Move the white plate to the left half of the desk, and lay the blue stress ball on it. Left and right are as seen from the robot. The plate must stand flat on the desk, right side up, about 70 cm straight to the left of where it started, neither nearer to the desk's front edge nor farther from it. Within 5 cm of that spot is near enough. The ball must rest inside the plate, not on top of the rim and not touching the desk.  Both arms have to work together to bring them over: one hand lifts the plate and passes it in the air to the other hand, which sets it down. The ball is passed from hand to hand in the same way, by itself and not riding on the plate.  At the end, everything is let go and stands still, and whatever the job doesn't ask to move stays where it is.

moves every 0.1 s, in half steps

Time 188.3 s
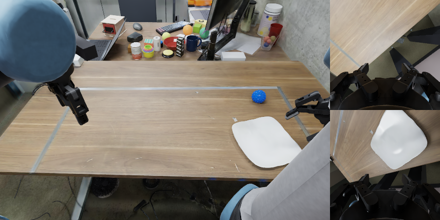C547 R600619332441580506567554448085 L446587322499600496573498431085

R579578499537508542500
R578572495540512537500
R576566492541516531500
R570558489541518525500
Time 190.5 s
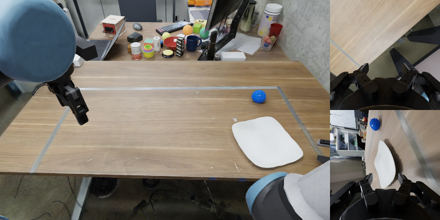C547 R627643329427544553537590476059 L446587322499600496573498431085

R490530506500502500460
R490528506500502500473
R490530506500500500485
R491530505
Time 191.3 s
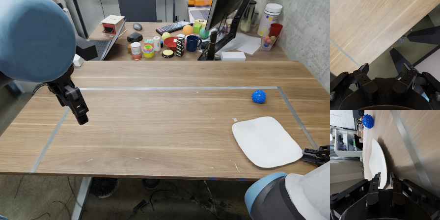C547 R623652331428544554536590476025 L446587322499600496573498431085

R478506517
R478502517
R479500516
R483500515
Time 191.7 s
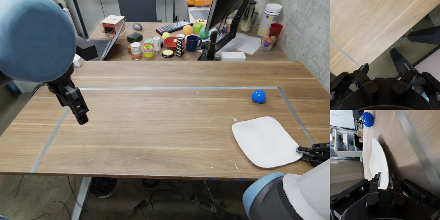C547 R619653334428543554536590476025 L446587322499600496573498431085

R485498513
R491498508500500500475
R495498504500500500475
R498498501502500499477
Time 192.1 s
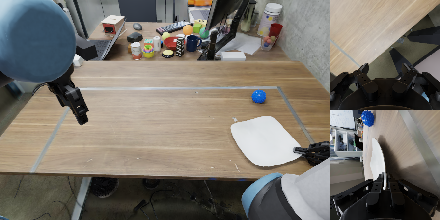C547 R617653335428543554536590476007 L446587322499600496573498431085

R500498503500500497493
R500498503500500497493
R501500502500500500493
hold
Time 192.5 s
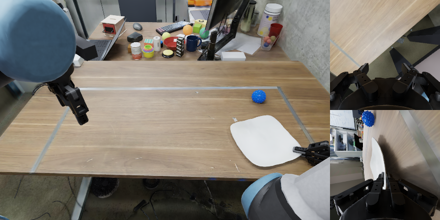C547 R617653335428543554536590476007 L446587322499600496573498431085

hold
R502490499501500502493
R500480500505500506493
R500472500507500508493
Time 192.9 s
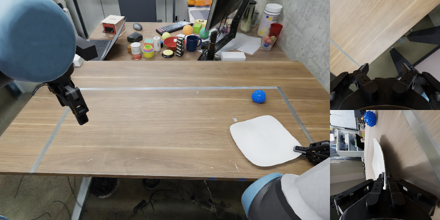C547 R617651335427541554534591477006 L446587322499600496573498431085

R503472500508500509494
R503472500507502508494
R504472502508502509494
R503472500508502509494
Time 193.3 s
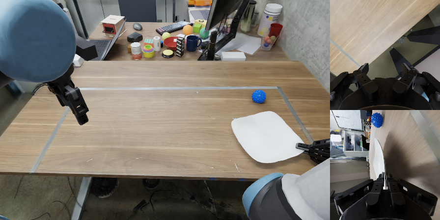C547 R617646335425535556529594481006 L446587322499600496573498431085

R504472499506500510494
R503482500502500506494
R504492502
hold
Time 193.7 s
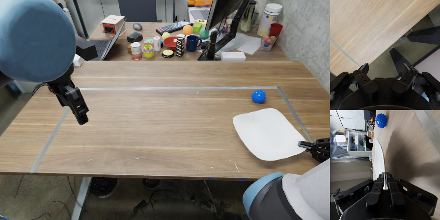C547 R617643335424531557526595483006 L446587322499600496573498431085

hold
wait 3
R492500509
R462502533499496498494
R416502565496492495494
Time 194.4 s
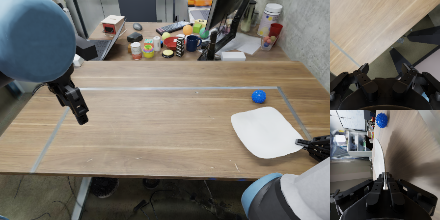C547 R613643339423532556527595483006 L446587322499600496573498431085

R368498589495488494494
R325490601495484494494
R291480596497482497494
R267470577502478499494
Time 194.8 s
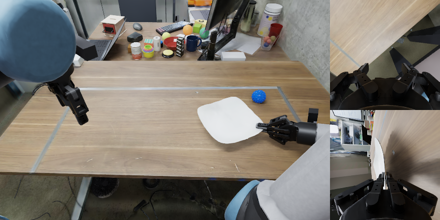C547 R581641356419536547532593484006 L446587322499600496573498431085

R256460550504478502494
R262452520505478506494
R286452496504480507494
R333458482504482507494
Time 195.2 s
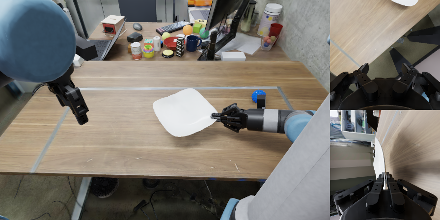C547 R541634360413532537530595490006 L446587322499600496573498431085

R393472482502488506494
R451486490501494504494
R485496495
R496498498
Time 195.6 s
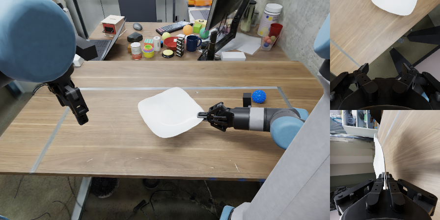C547 R531631358410529534528596492006 L446587322499600496573498431085

R497500497
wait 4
L503502500499500498500
L514508504490500495500
L529518509481500487500
L544526514470500481500
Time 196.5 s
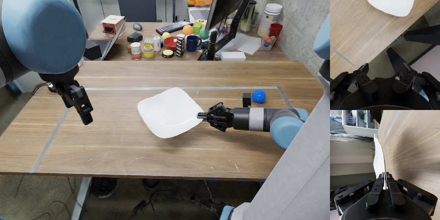C547 R531631358410529533528596492006 L449589323503599488572489432085

L555532523463500474500
L564536534457498466500
L571542547455492457500
L571544560455488452500
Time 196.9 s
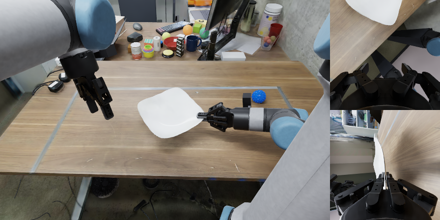C547 R531631358410529533528596492006 L461597329526589462567456441085

L567548577458482449500
L559552594461478446500
L548558607464472447500
L535562616468468446500
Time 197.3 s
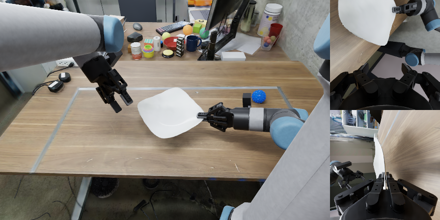C547 R531631358410529533528596492006 L471607346559563449553423465085

L521566618472464450500
L505568615479462455500
L495568606483464462500
L487560591489470470500
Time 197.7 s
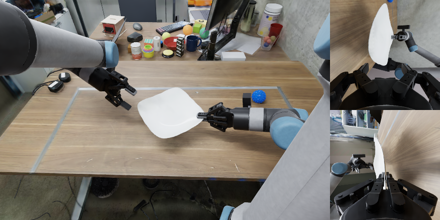C547 R531631358410529533528596492006 L473619366583537459535407488085

L487550570491476478500
L489532545497484487500
L494514521498492494500
L497504508
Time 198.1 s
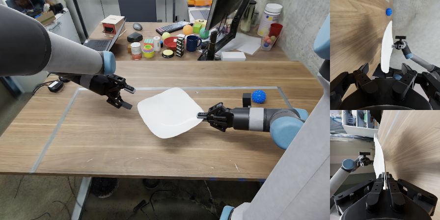C547 R531631358410529533528596492006 L471624373589529466528404493085

L498500504
L498502504
hold
hold
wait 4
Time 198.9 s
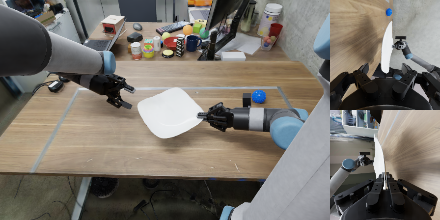C547 R531631358410529533528596492006 L471624374589529466528404493085

L507508499502500499481
L513514499503502497481
L520520498505502496463
L520520498503502497477
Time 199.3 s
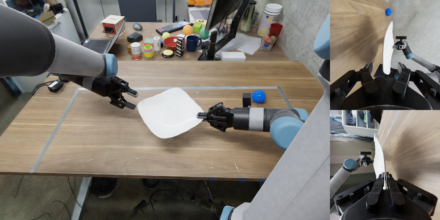C547 R531631358410529533528596492006 L472626374590528466527404491065

L523518496503500497467
L523516493502500499481
L523512490500500500476
L523510490498502501490
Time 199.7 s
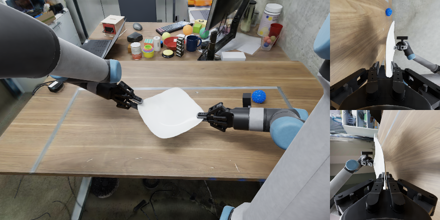C547 R531631358410529533528596492006 L476629373590528466526404490027

L522506491500502500486
L519502491500500500494
L513500494500500500486
L509498495500500500490
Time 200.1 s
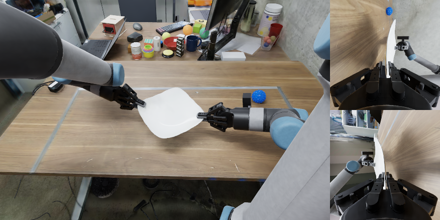C547 R531631358410529533528596492006 L479630372590528466526404490013

L505496496500500500483
L503498497500500500491
L503496497500500500493
L503496497500502500494
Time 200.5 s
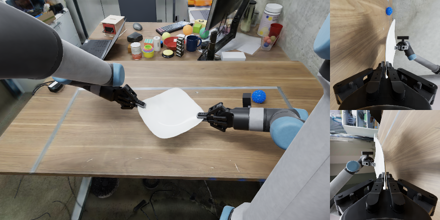C547 R531631358410529533528596492006 L479630372590528466526404490006

L503496497500500500494
L502498499500500500494
R500498500500500500540 L502498499
R500498500500500500540 L503498500
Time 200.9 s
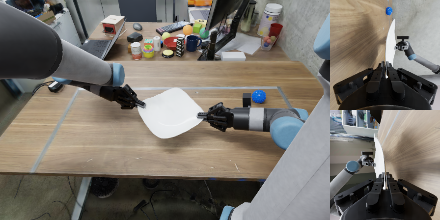C547 R531631358410529533529596492013 L479630372590528466526404490006

R504496499500500500540 L498494501
R510492496500500500540 L494492502
R513490497500500500540 L490490504
R513490499502500499540 L490490504
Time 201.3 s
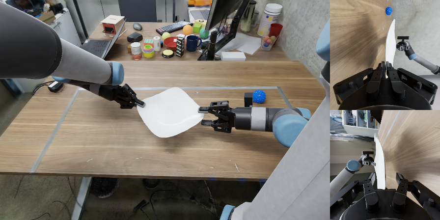C547 R532630357410529533528596492062 L478629372590528466526404490006

R517490498502500499529 L484486506
R523484496500502500517 L478482509
R526482493 L474478512
R524480494 L474478512
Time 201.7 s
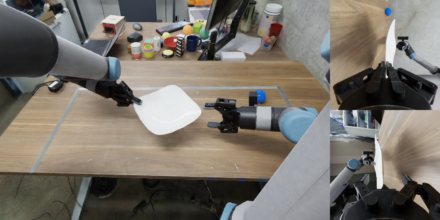C547 R535627356410529534528596492085 L475627373590528466526404490006

R517488498 L483484507
R511494501 L491492502
R505500503 L497496500
R505500503 L497496500
R505500503 L497496500
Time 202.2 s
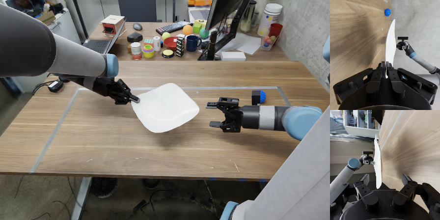C547 R536626356410529534528596492085 L473626374590528466526404490006

R504500502
hold
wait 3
L476508503
L413524504500492503494
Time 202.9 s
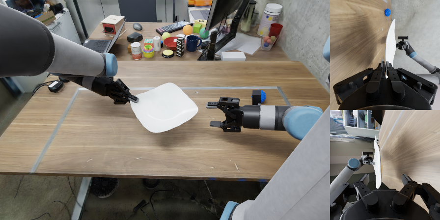C547 R537626356411529534528596492085 L470626374590528466526404490006

L330546500500484506494
L259564483498476507494
L222574454497474505494
L219574422495474504494
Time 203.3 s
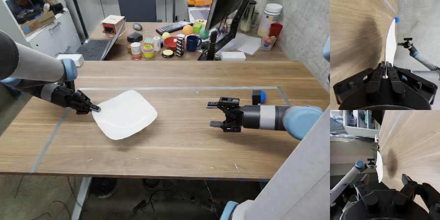C547 R537626356411529534528596492085 L428636369593532479531405494006

L246566401496478501494
L299552402496482498494
L373536428497488497494
L447520467499494498494
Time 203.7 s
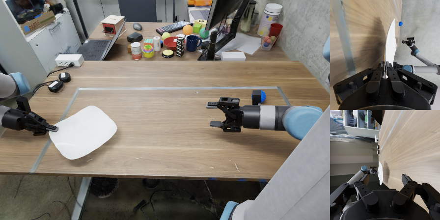C547 R537626356411529534528596492085 L394644354594531489531405499006

L488510492
L500506500
L500504500
L501504502
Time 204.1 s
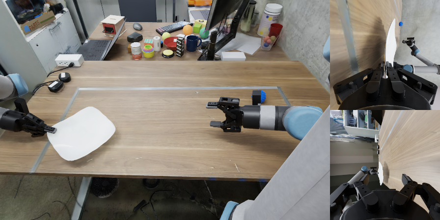C547 R537626356411529534528596492085 L393644353594531489531405499006

L501504502
hold
hold
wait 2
L500506500500500503494
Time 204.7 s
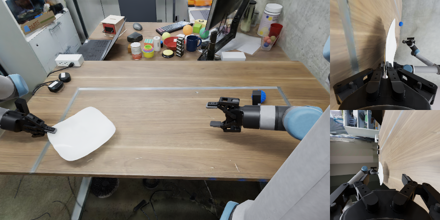C547 R537626356411529534528596492085 L393645354594531489531405499006

L500510500
L502514499500500506494
L502510499500500506494
L502510499501500507494
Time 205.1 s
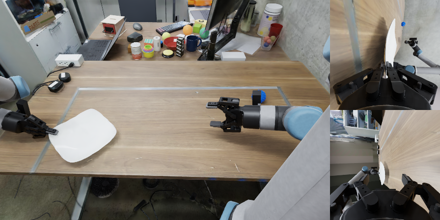C547 R537626356411529534528596492085 L393647354594534489534406500006

L500506500
L500504500502500506494
L502502499
L502504499500502506494
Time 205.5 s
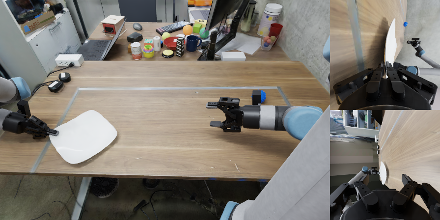C547 R537626356411529534528596492085 L393649354593537490537407499006

L502502499
L500502500
L500500500503500503494
L500502500
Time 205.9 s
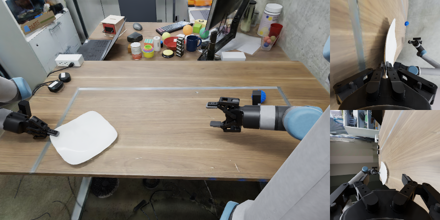C547 R537626356411529534528596492085 L393650354592538489538408499006

L500502497501500504494
L500502497
L502502499501500504494
L500502500
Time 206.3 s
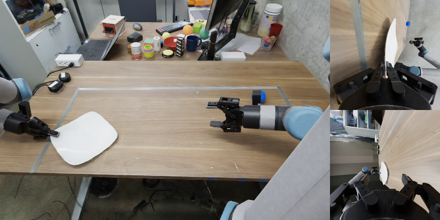C547 R537626356411529534528596492085 L393651354591540490540408498006

L502502499501500504494
L500502497
L502502499
hold
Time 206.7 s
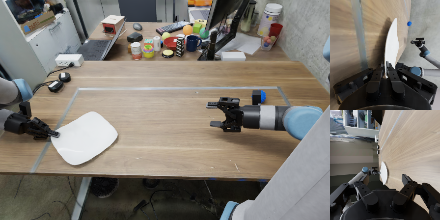C547 R537626356411529534528596492085 L393652354591541490541409498006

hold
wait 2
L499500498500500503519
L499500498500500503519
L499498498500500503519
